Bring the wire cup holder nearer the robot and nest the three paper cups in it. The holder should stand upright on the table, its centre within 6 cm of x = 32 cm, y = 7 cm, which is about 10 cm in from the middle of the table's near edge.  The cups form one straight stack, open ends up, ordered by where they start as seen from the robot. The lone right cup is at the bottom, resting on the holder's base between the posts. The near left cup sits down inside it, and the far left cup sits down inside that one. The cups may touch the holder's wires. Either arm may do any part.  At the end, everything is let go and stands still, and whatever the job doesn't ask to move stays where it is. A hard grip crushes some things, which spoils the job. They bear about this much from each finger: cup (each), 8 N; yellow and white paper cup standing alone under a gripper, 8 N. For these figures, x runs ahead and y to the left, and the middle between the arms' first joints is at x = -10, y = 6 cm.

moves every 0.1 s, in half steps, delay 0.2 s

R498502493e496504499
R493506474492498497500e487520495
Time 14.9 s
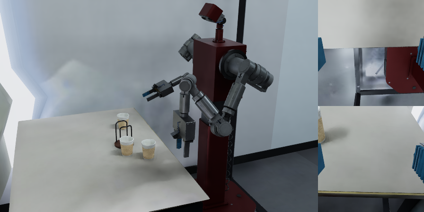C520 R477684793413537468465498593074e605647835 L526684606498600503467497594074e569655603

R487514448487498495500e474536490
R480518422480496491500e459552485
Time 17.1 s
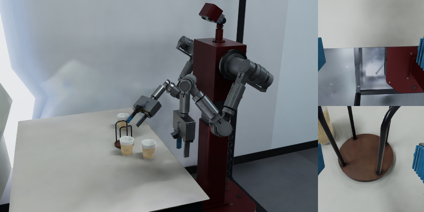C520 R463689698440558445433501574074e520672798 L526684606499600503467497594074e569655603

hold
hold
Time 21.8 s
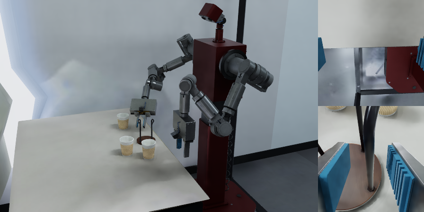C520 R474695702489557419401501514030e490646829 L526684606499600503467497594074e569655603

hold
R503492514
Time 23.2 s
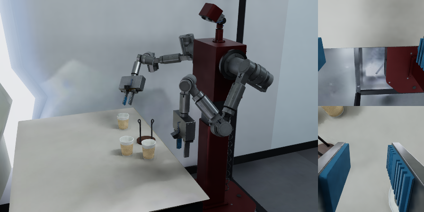C520 R452671729479572434414519547031e485628841 L526684606499600503467497594074e569655603

R494494504e498510489
hold
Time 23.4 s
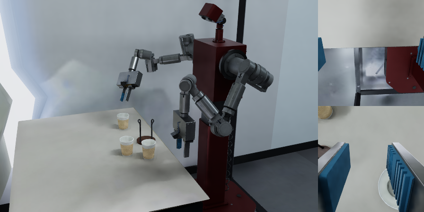C520 R449667733478576438419522555031e484628838 L526684606499600503467497594074e569655603

hold
hold
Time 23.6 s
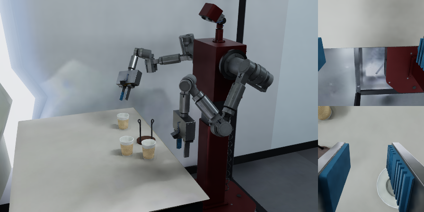C520 R448666733478576439419522555031e483629837 L526684606499600503467497594074e569655603

hold
R497502501501504498500e500506494
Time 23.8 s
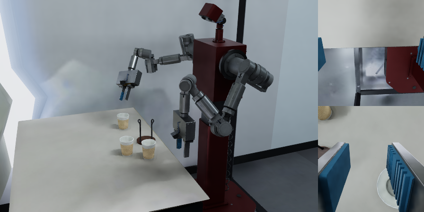C520 R448666733479576439419522555031e483629837 L526684606499600503467497594074e569655603

R488508504505516493500e499518480
R479518511507528488500e499532461
R473530522509540482500e505548451
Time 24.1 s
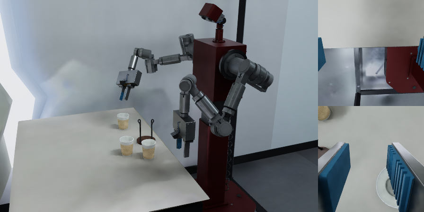C520 R448667733477577440422522558030e483630836 L526684606499600503467497594074e569655603

R478542532511552476500e510558438
R487552542513558471500e518562434
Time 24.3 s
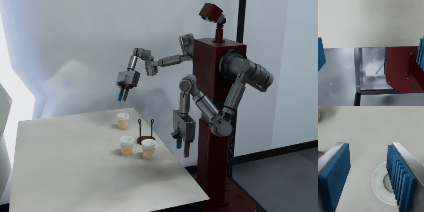C520 R445669735475580446431525568030e484634831 L526684606499600503467497594074e569655603

R499560549512558468500e524560434
R512558549511554470500e526554446
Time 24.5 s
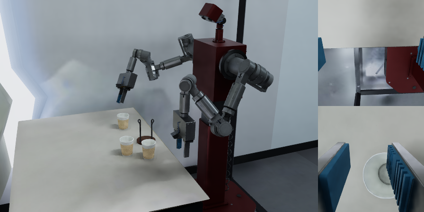C520 R442674739472585455450527582031e485641825 L526684606499600503467497594074e569655603

R522550540510544474500e525540456
R517532523506526483500e516524474
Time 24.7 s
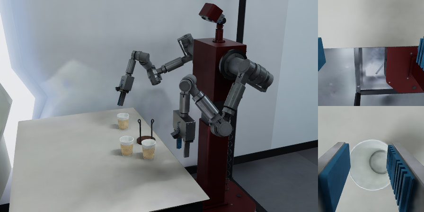C520 R442680745474590465472528592031e487647818 L526684606499600503467497594074e569655603

R507512509502508494500e506510489
hold
